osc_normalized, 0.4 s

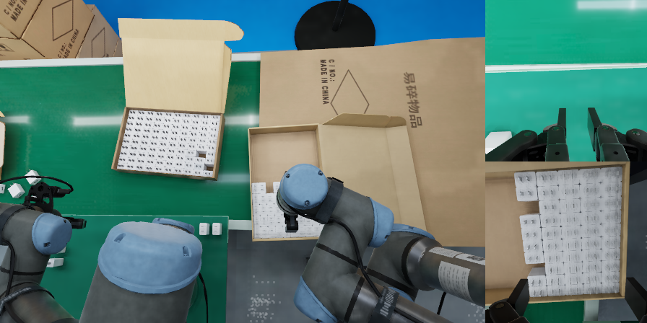R 251 -69 160, 0 0 -100, -100 0 0, 88. L 192 559 109, 0 -1 -100, -2 -100 1, 22. Camera 175 -7 934, 25 8 -97, 1 -100 -8

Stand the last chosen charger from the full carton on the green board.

[0.148, -0.477, 0.060, 0.000, 0.000, 0.000, -1.00, 0.401, -0.607, -0.021, -0.002, 0.000, -0.044, 0.49]
